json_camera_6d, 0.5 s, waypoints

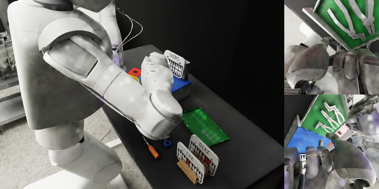R 49 -54 1110, -24 65 72, -75 34 -56, 24, tips -49 -77 196, -46 -107 195, -30 -74 98, -9 -79 96, 11 -86 85. L -103 44 1121, 11 71 70, 61 51 -61, 27, tips -51 76 196, -49 112 197, -25 80 101, -5 81 94, 14 86 83. Camera 819, 0 -77 -63
{"right": {"position": [0.049, -0.054, 1.110], "rotation": [0.613, 0.675, -0.412, -0.753, 0.341, -0.562], "gripper": 0.024, "thumb": [-0.049, -0.077, 0.196], "index": [-0.046, -0.107, 0.195], "middle": [-0.030, -0.074, 0.098], "ring": [-0.009, -0.079, 0.096], "little": [0.011, -0.086, 0.085]}, "left": {"position": [-0.103, 0.044, 1.121], "rotation": [0.788, -0.489, 0.373, 0.605, 0.507, -0.613], "gripper": 0.027, "thumb": [-0.051, 0.076, 0.196], "index": [-0.049, 0.112, 0.197], "middle": [-0.025, 0.080, 0.101], "ring": [-0.005, 0.081, 0.094], "little": [0.014, 0.086, 0.083]}}

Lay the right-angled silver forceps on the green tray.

{"right": {"position": [0.029, -0.036, 1.146], "rotation": [0.775, 0.481, -0.410, -0.624, 0.482, -0.615], "gripper": 0.026, "thumb": [-0.049, -0.078, 0.196], "index": [-0.046, -0.107, 0.195], "middle": [-0.030, -0.074, 0.098], "ring": [-0.009, -0.079, 0.096], "little": [0.011, -0.086, 0.085]}, "left": {"position": [-0.113, 0.021, 1.109], "rotation": [0.638, -0.331, 0.695, 0.770, 0.294, -0.566], "gripper": 0.030, "thumb": [-0.051, 0.076, 0.196], "index": [-0.049, 0.112, 0.196], "middle": [-0.025, 0.080, 0.101], "ring": [-0.005, 0.081, 0.094], "little": [0.014, 0.086, 0.083]}}
